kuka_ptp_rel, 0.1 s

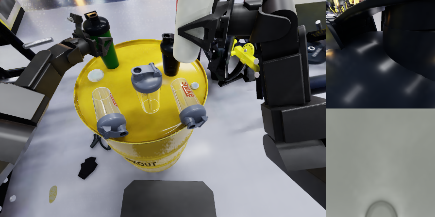R joints -35 14 15 -101 -63 35 65, 561 -19 315, 31 93 -21, 95 -31 0, 72. L joints 40 -32 -25 55 38 -29 -8, 767 291 142, 87 -46 -18, -47 -88 0, 82. Torso joints 20. Base. Camera 218 29 501, 51 2 -86, 2 -100 -1

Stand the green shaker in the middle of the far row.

R: GRIP(67.4)
L: PTP_REL {A1 0.00, A2 -0.13, A3 0.31, A4 0.97, A5 0.47, A6 0.37, A7 -1.00}
L: GRIP(74.5)
